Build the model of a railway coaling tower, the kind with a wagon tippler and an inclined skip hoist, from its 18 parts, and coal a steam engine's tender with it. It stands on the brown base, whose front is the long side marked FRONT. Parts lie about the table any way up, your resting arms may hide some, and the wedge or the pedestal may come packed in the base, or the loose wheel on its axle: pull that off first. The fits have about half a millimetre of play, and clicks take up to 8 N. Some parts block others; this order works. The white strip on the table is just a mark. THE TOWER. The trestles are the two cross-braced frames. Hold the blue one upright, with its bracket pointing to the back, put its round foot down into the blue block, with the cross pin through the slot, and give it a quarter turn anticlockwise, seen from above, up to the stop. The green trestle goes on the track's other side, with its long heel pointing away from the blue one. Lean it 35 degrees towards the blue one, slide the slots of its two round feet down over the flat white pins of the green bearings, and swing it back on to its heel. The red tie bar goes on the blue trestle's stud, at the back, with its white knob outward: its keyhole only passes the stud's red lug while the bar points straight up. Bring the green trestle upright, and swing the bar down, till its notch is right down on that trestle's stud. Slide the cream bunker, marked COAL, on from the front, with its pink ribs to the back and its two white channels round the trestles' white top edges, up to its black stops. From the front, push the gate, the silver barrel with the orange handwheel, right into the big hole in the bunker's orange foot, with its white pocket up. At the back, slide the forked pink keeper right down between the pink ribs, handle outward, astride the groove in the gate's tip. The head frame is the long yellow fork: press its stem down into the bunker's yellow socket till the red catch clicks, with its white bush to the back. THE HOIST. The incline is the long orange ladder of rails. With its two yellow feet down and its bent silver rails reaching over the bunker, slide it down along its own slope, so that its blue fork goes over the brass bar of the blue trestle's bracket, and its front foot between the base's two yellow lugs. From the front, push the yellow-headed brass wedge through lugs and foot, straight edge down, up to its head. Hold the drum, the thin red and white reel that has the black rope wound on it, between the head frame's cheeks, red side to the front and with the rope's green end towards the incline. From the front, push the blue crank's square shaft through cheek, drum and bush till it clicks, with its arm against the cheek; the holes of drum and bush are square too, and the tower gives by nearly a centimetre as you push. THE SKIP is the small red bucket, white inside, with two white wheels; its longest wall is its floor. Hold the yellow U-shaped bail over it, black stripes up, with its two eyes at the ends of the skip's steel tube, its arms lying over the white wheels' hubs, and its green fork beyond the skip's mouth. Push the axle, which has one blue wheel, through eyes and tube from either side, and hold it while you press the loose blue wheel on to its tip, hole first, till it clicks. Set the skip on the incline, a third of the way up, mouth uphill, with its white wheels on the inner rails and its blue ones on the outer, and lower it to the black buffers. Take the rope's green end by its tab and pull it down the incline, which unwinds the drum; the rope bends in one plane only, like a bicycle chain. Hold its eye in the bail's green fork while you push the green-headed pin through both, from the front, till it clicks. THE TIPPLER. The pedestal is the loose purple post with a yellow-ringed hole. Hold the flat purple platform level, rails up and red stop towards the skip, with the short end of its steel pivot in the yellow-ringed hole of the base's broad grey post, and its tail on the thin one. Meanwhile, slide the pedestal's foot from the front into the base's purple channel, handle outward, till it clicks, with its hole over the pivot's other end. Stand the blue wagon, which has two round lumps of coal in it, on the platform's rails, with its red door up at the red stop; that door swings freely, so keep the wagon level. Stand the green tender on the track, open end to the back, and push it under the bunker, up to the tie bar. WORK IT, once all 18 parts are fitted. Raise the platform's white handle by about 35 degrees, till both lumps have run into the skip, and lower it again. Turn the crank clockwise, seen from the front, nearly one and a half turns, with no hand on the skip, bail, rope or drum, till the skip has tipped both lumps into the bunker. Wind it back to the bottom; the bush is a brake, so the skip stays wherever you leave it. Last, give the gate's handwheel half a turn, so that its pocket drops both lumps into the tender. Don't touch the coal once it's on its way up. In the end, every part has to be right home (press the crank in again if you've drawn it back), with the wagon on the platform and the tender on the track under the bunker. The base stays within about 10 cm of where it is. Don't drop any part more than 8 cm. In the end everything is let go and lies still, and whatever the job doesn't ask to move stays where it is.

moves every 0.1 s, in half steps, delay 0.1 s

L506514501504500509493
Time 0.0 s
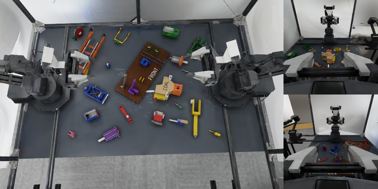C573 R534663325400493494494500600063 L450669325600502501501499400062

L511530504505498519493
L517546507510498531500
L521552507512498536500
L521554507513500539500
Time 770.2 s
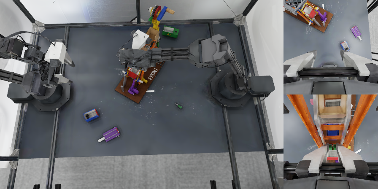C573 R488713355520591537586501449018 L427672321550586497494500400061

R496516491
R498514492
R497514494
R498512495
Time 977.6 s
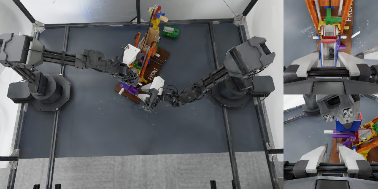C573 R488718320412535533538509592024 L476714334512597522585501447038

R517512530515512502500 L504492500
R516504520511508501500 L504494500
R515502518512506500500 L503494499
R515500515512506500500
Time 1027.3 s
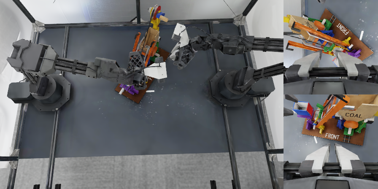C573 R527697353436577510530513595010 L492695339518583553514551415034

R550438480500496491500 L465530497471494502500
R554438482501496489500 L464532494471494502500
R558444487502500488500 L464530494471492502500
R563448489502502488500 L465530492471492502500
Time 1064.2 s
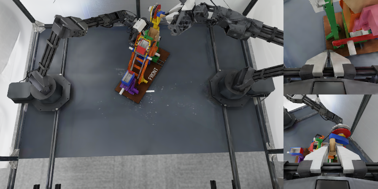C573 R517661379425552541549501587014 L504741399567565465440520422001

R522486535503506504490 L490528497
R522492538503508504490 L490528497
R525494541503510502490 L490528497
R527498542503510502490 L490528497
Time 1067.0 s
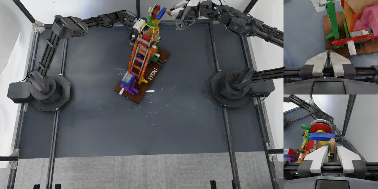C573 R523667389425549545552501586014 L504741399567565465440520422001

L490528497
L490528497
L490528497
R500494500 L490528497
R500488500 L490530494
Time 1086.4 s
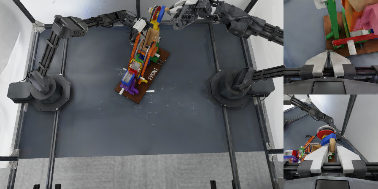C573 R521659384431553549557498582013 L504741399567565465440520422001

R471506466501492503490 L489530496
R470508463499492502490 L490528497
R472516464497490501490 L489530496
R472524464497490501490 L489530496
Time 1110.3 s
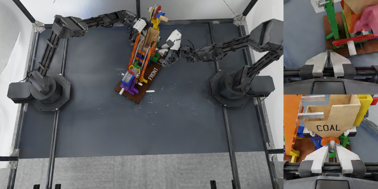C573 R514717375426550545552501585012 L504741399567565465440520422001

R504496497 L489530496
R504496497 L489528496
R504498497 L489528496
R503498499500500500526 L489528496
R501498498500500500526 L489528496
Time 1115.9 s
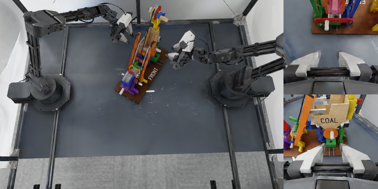C573 R526709368426549545553501585037 L475732399553582477455504411040

L453522538526478528500
L458516543530480524500
L459510544531480522500
L465500547534480517500
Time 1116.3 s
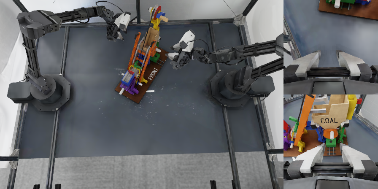C573 R526709368426549545553501585037 L467733408541591499469513406040

L469492547536480513500
L474484550539482508500
L479476550541482505500
L486466545541486500500
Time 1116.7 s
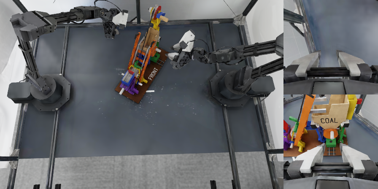C573 R526709368426549545553501585037 L460730417534591525483532407040

L494456543544490495500
L506448535543494489500
L514442528543498485500
L526436515539506479500
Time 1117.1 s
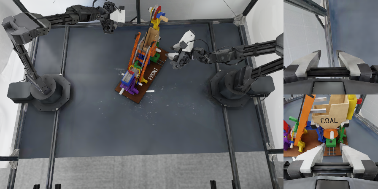C573 R526709368426549545553501585037 L458720424536579549495554416040

L535434503537512475500
L543432485532518472500
L549434470528524470500
L553442450519530470500
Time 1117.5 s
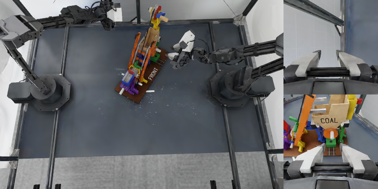C573 R526709368426549545553501585037 L463706424551560561502570429040

L557448435513534468500
L552462424506536473500
L546474418502538480500
L536488431498532487500
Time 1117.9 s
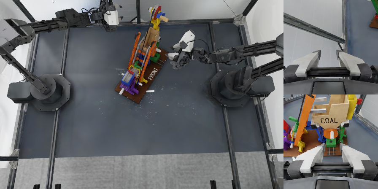C573 R526709368426550545553501585037 L470696413571546554504574432040

L531496428494532490500
L527502419491536492500
L524506424490532494500
L522514420486534497500
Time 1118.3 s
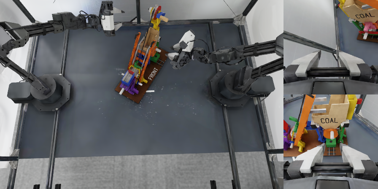C573 R526709368426550545553501585037 L473693404581542541499571430040

L518522411482536499500
L513524427484530500500
L510532428482530504500
L507544422474534506500
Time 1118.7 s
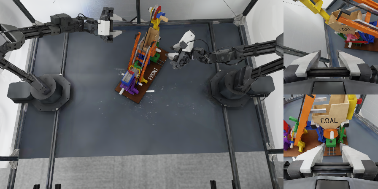C573 R526709368426550545553501585037 L475693390588542522487565425040

L507560426468538507500
L505572438466538508500
L506592469462532506500
L508600498462528502500
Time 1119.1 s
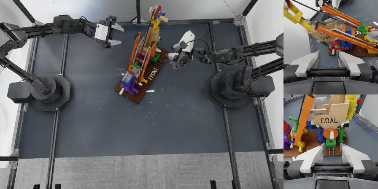C573 R526709368426550545553501585037 L476702379589546495469550419040

L510574510472518501500
L510570524477512496500
L509570528479510493500
L508572530478508490500
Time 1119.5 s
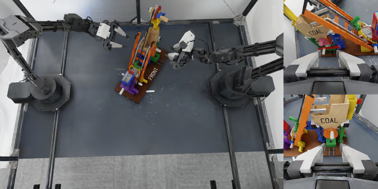C573 R526709368426550545553501585037 L477713381588542480463538416040

L505562528480506491500
L505548519485506494500
L504540514490504494500
L502538513490504494500
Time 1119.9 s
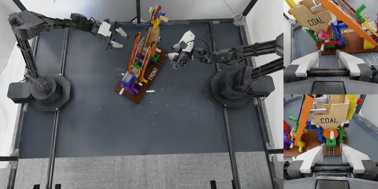C573 R526709368426550545553501585037 L477720385590536475463533413040

L502536513490502494500
L500534512491502495500
L501532510491502495500
L501532507491504495500
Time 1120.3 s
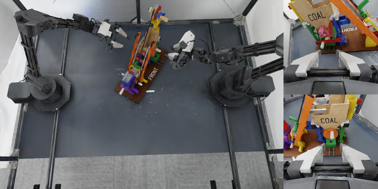C573 R526709368426550545553501585037 L477723387591533474463531412040

L501530507493504496500
L501530507493502496500
L501526503495502497500
L502520501
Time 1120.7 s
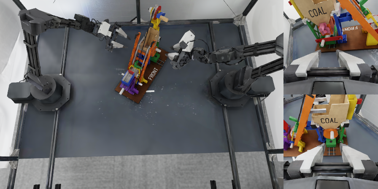C573 R526709368426550545553501585037 L477725388591531472463530412040

L501518498
L503516499
L501518498
L500518500
L500512500
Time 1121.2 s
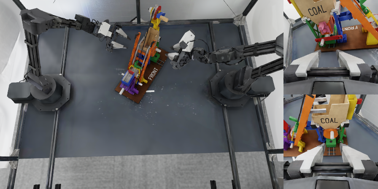C573 R526709368426550545553501585037 L477727388591530471463529412040

L500506500
hold
hold
hold
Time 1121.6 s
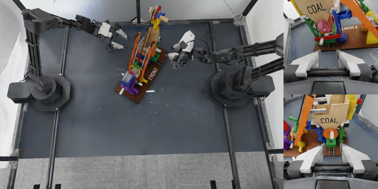C573 R526709368426550545553501585037 L477727388591530471463529412040

hold
hold
hold
hold
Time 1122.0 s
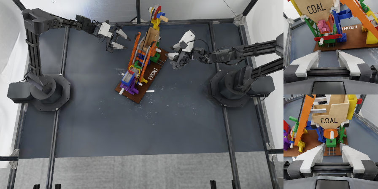C573 R526709368426550545553501585037 L477727388591530471463529412040

hold
hold
hold
hold
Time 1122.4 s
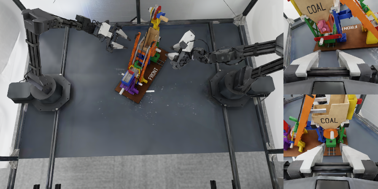C573 R526709368426550545553501585037 L477727388591530471463529412040

hold
hold
hold
hold
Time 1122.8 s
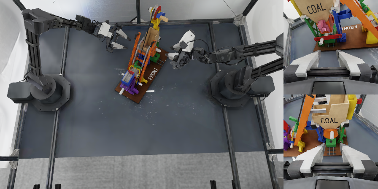C573 R526709368426550545553501585037 L477727388591530471463529412040

done
